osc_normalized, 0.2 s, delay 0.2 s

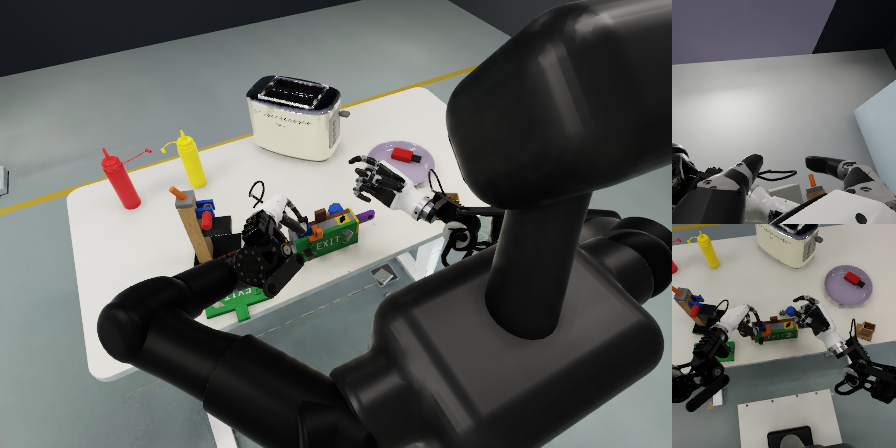R 435 -58 260, 29 73 62, 96 -19 -23, 32, tips -21 115 185, -22 168 203, -34 117 152, -55 123 145, -76 129 139. L 467 48 117, -5 -75 -66, 100 -5 -1, 9, tips 21 139 171, 23 186 182, 30 145 130, 52 150 125, 74 154 119. Camera -105 274 811, 58 -31 -75, -47 -88 0

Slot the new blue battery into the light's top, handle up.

[0.000, 0.000, 0.000, 0.000, 0.000, 0.000, 0.17, 0.000, 0.000, 0.000, 0.000, 0.000, 0.000, 0.000, 0.000, 0.000, 0.000, 0.000, 0.000, 0.000, 0.000, 0.000, 0.003, -0.001, -0.033, 0.000, 0.000, 0.000, 1.00, 0.000, 0.000, 0.000, 0.000, 0.000, 0.000, 0.000, 0.000, 0.000, 0.000, 0.000, 0.000, 0.000, 0.000, 0.000]
